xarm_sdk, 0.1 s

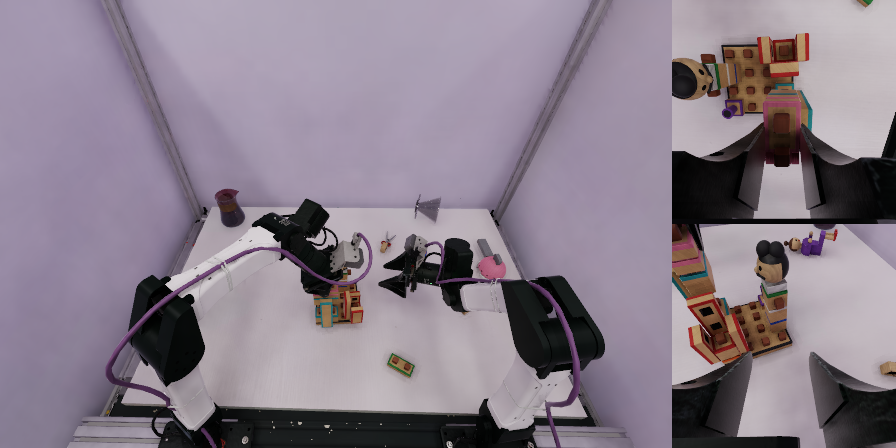R 368 -107 128, 30 94 -13, 95 -31 1, 57. L 295 51 170, 3 -57 -82, -100 -6 0, 31. Camera -126 16 825, 70 2 -71, 2 -100 -1
right.set_servo_cartesian([367.5, -107.3, 128.0, 177.4, -82.5, 74.8])
right.set_gripper_position(574)
left.set_servo_cartesian([295.2, 51.0, 170.3, 179.9, -34.7, -86.6])
left.set_gripper_position(311)

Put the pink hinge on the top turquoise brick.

right.set_servo_cartesian([368.0, -110.0, 127.7, 177.3, -82.3, 74.2])
left.set_servo_cartesian([286.6, 67.4, 143.1, 176.5, -28.8, -83.8])
left.set_gripper_position(0)
